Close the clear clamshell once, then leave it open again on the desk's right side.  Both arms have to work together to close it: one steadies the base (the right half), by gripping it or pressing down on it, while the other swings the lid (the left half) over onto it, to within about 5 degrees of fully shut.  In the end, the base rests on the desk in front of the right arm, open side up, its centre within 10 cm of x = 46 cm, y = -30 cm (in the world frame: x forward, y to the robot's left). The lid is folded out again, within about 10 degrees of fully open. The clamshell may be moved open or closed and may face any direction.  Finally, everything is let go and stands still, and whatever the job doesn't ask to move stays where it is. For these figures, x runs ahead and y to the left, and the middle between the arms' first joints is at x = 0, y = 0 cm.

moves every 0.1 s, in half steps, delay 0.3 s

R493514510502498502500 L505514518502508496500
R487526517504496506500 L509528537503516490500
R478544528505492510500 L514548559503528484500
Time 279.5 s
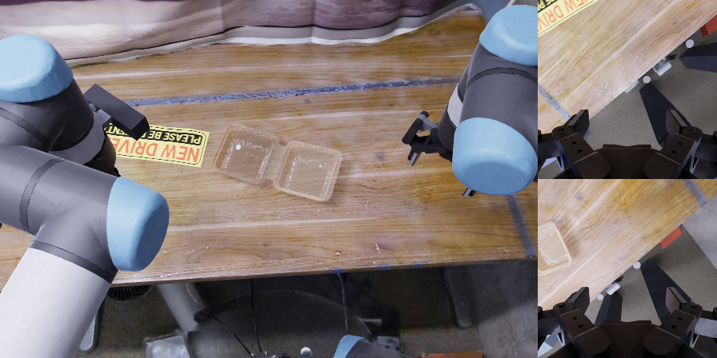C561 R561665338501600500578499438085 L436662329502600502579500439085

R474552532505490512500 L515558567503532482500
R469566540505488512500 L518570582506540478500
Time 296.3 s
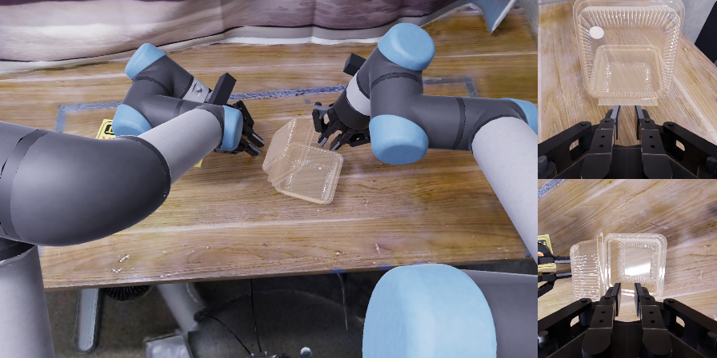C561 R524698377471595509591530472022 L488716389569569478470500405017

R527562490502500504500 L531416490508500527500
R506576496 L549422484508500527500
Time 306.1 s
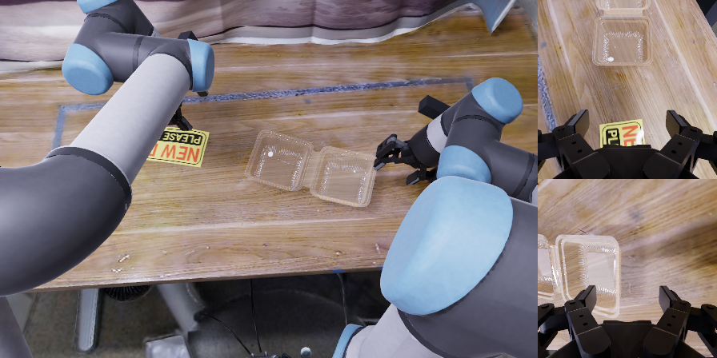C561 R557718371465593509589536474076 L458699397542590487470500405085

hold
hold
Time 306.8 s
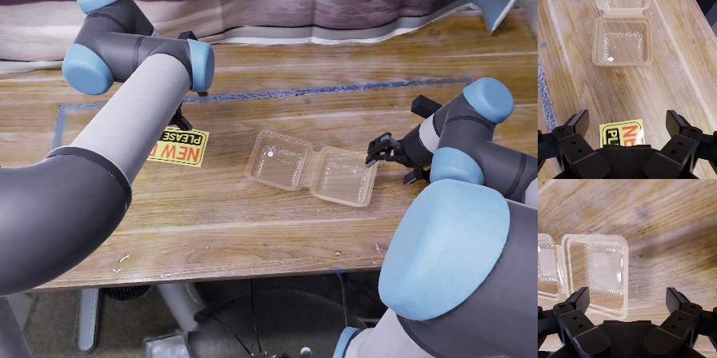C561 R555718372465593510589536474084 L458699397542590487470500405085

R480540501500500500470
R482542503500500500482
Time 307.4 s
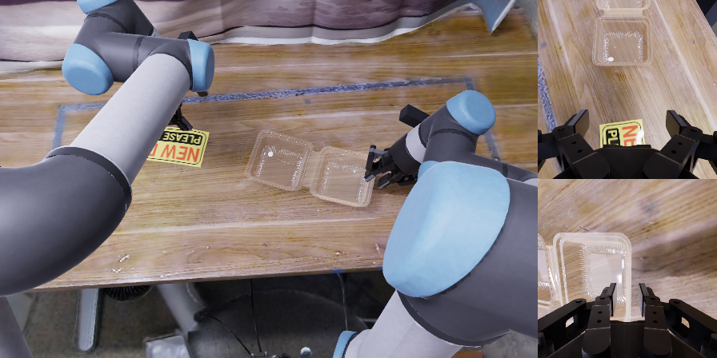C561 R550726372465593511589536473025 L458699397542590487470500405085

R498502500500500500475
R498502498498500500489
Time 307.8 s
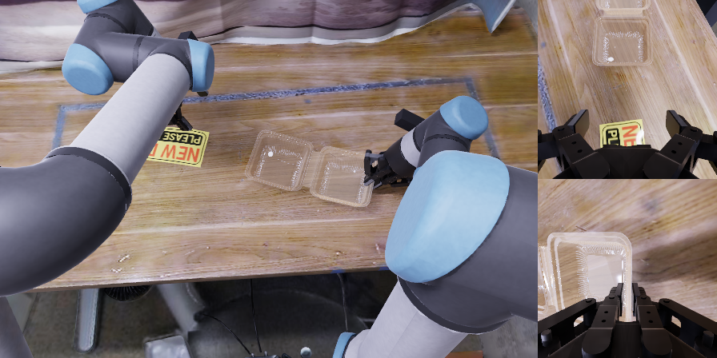C561 R549729372465593511589536473007 L458699397542590487470500405085

hold
hold
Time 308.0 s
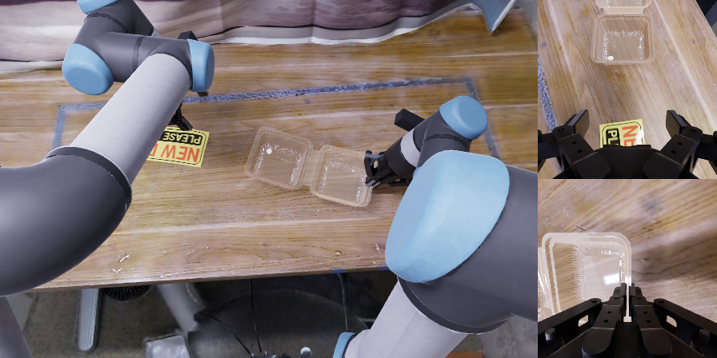C561 R549729372466593511589536473003 L458699397542590487470500405085

hold
hold
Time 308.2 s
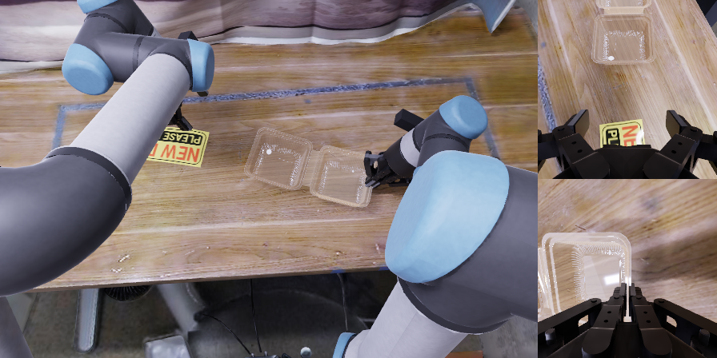C561 R549729372466593510589536473003 L458699397542590487470500405085

hold
R500496500
R500490502
R500486502
R500484502
R500488500
R502492500
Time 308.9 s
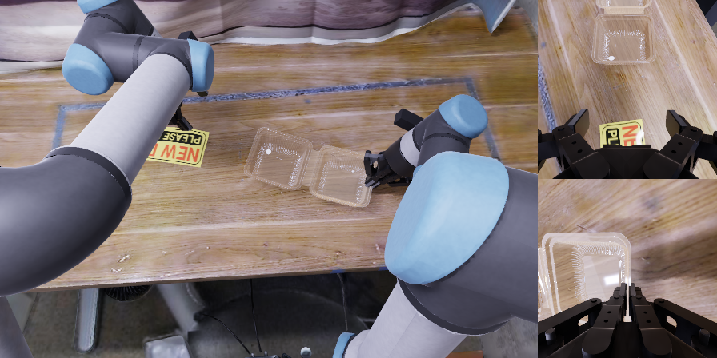C561 R549729372465593510589536472003 L458699397542590487470500405085

hold
hold
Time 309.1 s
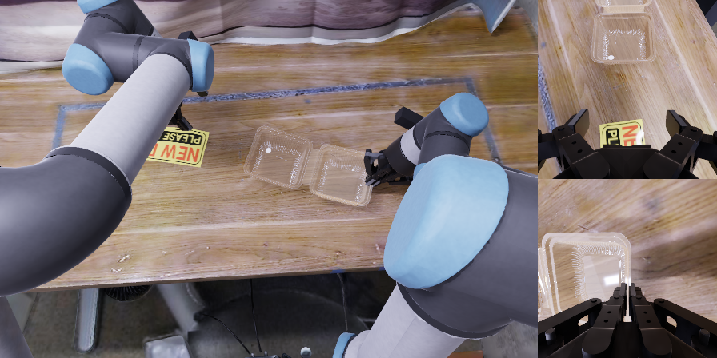C561 R549728372465593510589536472003 L458699397542590487470500405085

hold
R530490496
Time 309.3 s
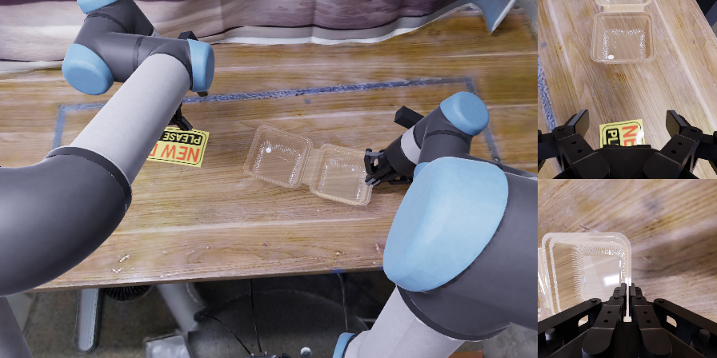C561 R549727372465593510589536472003 L458699397542590487470500405085

R559484492
R599486485
R618494483
R628502481
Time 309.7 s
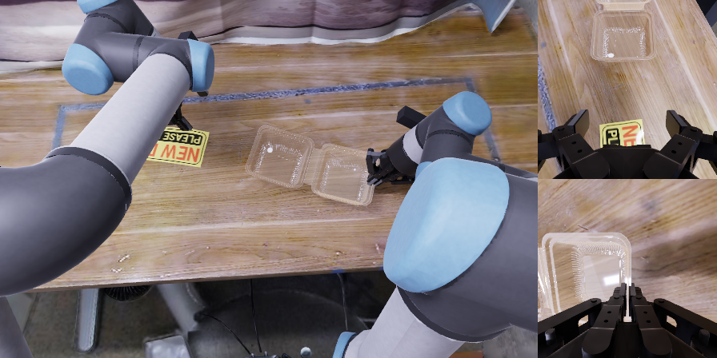C561 R552726372465593510589536473003 L458699397542590487470500405085

R624504483
R595516487
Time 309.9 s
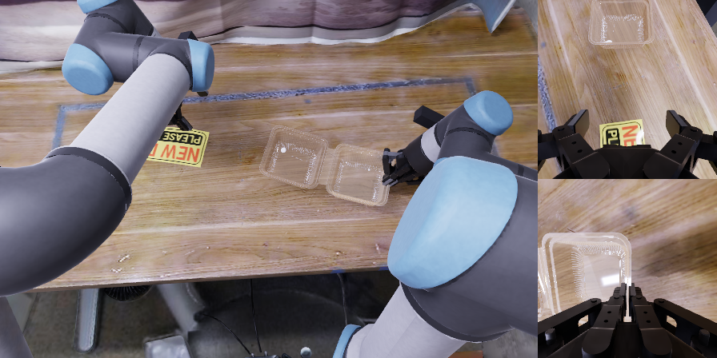C561 R561725370465593510589536473003 L458699397542590487470500405085

R571528489
R533528494
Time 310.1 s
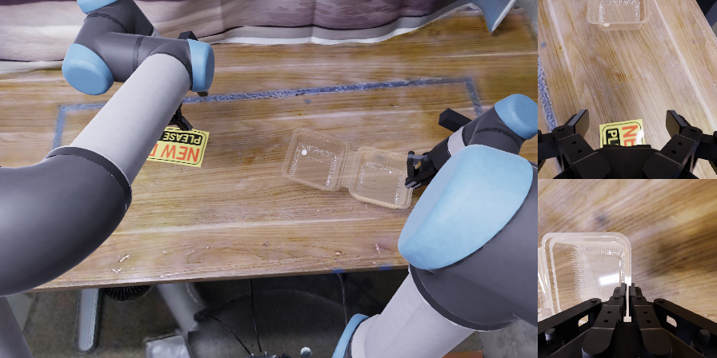C561 R572725369465593510589536473003 L458699397542590487470500405085

R516522497
R502510498
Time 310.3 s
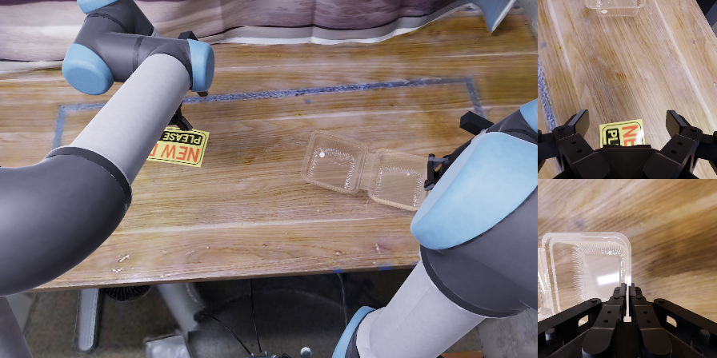C561 R581727368466593510589536473003 L458699397542590487470500405085

R500506498
hold
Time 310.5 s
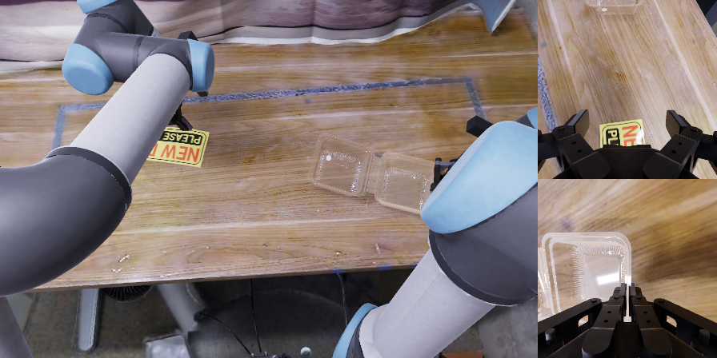C561 R584729367466593510589536473003 L458699397542590487470500405085

hold
hold
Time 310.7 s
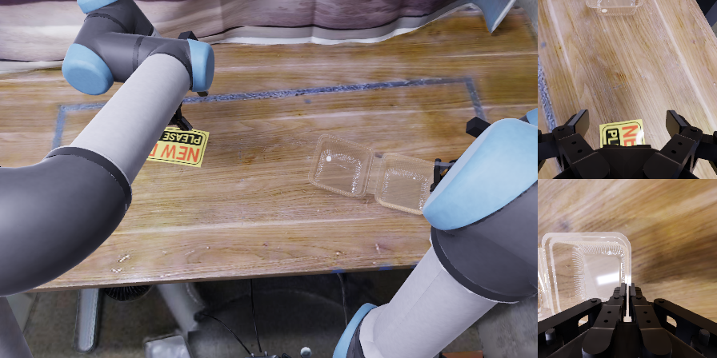C561 R584730367466593510589536473003 L458699397542590487470500405085

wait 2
R500502500500500500540
R500502500500500500540
R500502500500500500540
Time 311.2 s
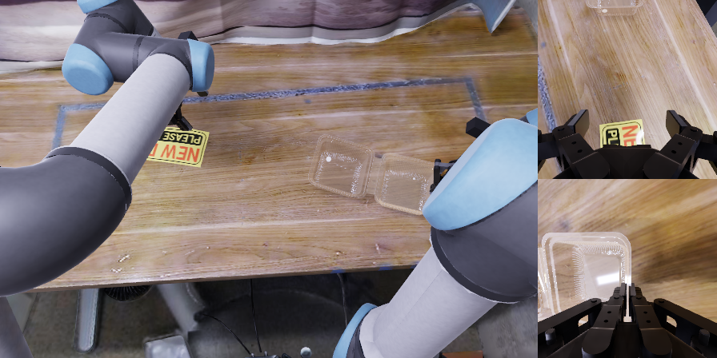C561 R584730367466593510589536473003 L458699397542590487470500405085

R500502500500500500528
R500502500500500500517
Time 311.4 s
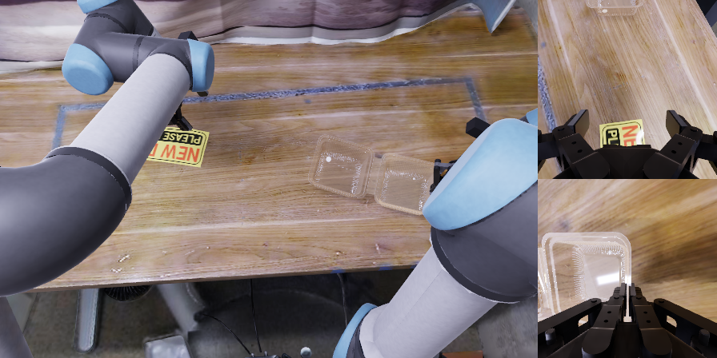C561 R584730367466593510589536473008 L458699397542590487470500405085

R500500500500500500505
hold
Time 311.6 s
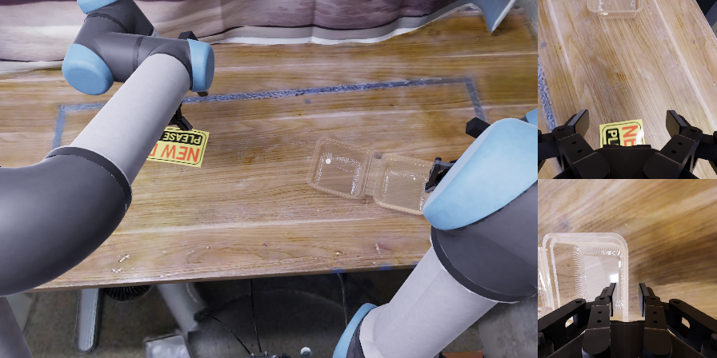C561 R584730367466593510589536473032 L458699397542590487470500405085

hold
hold
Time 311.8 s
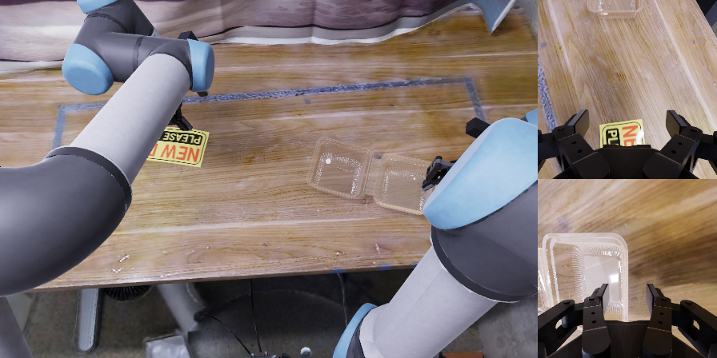C561 R584730367466593510589536473042 L458699397542590487470500405085

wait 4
R506484496500500500540
R514466495500500500540
R523442494500500500540
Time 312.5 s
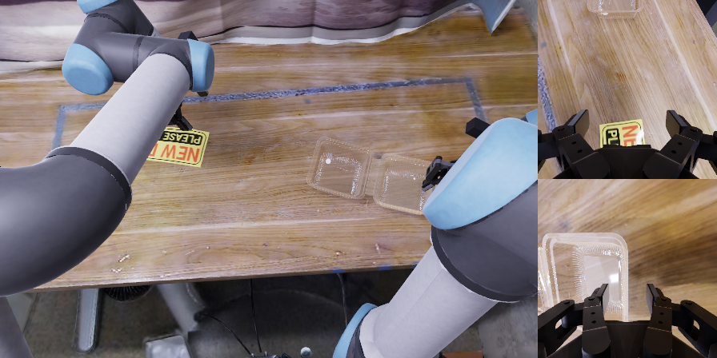C561 R584730367466593510589536473042 L458699397542590487470500405085

R529430494502500500530
R531426494502500500519
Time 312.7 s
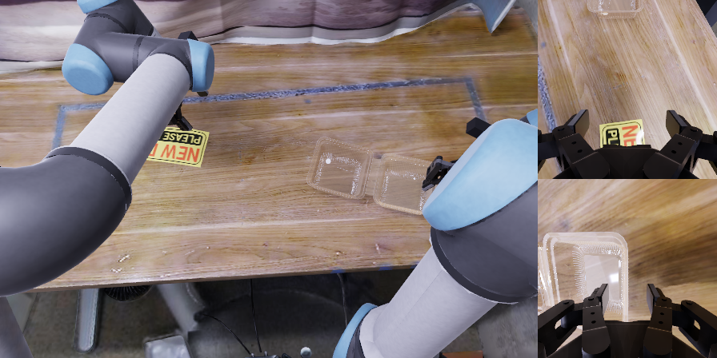C561 R584729367465593510589536473049 L458699397542590487470500405085

R531428494502500500507
R522444496
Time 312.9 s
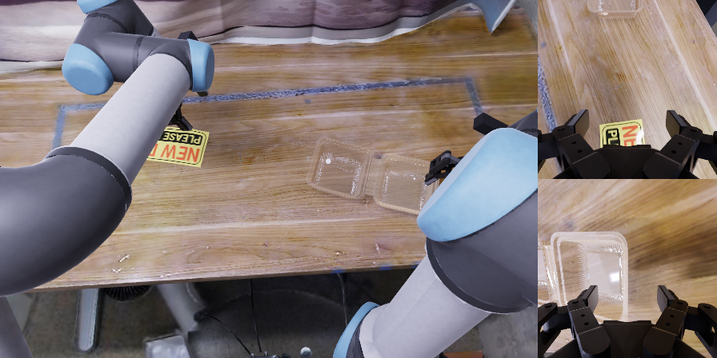C561 R586724366465593510589536472072 L458699397542590487470500405085

R518456497
R510478499
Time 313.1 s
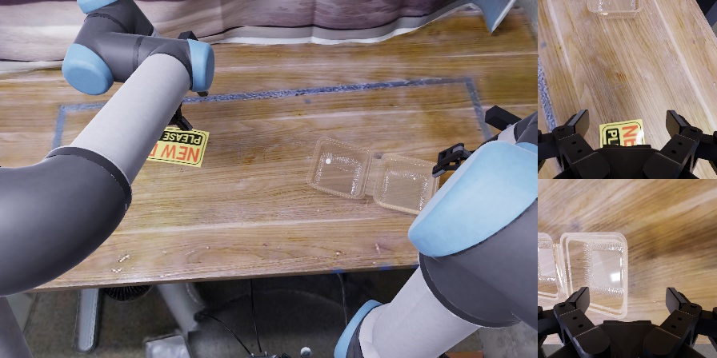C561 R589717365465593510589537473084 L458699397542590487470500405085

R506488500
hold
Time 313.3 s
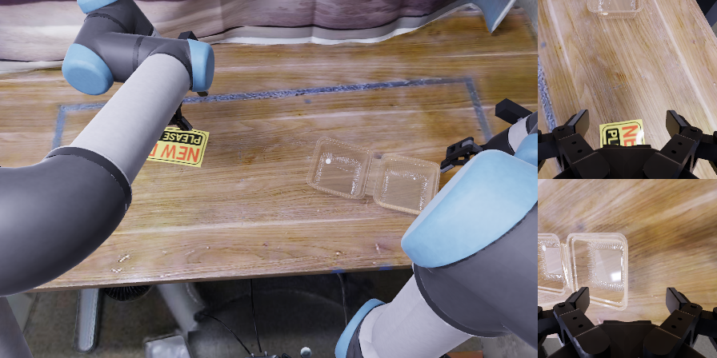C561 R590712365465593511589537473085 L458699397542590487470500405085

hold
hold
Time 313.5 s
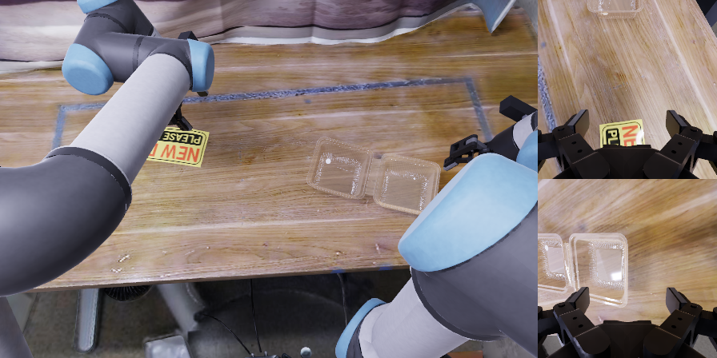C561 R591710364465593511589537473085 L458699397542590487470500405085

hold
hold
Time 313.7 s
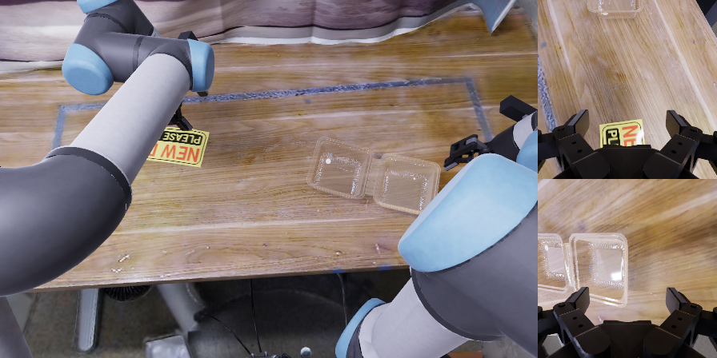C561 R591710364465593511589537473085 L458699397542590487470500405085

hold
hold
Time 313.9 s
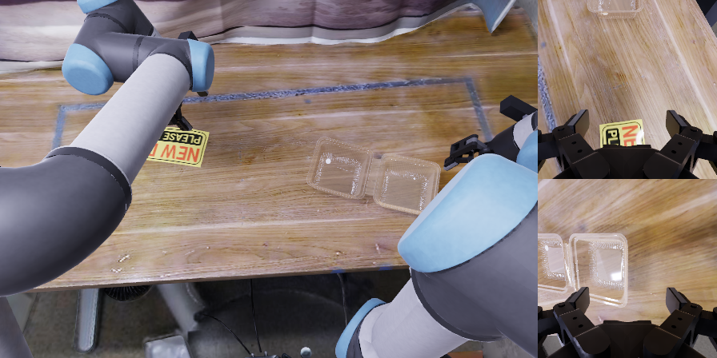C561 R591710364465593511589537473085 L458699397542590487470500405085

hold
hold
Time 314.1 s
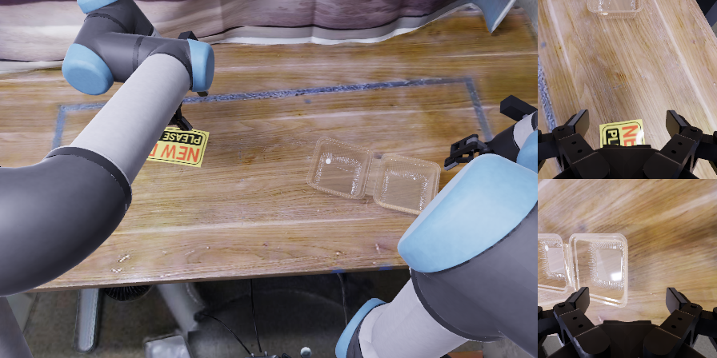C561 R591710364465593511589537473085 L458699397542590487470500405085

hold
hold
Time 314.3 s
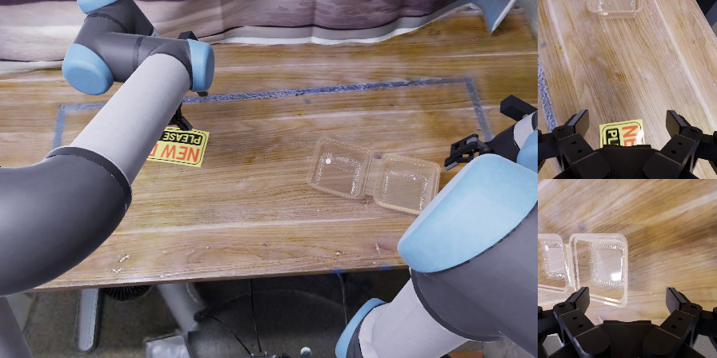C561 R591710365465593511589537473085 L458699397542590487470500405085

hold
hold
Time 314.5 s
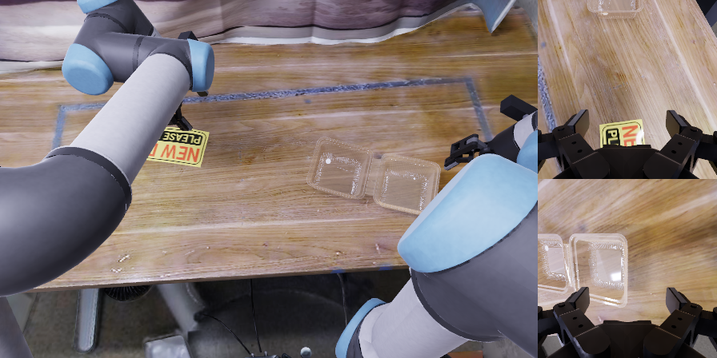C561 R591710365465593511589537473085 L458699397542590487470500405085

done
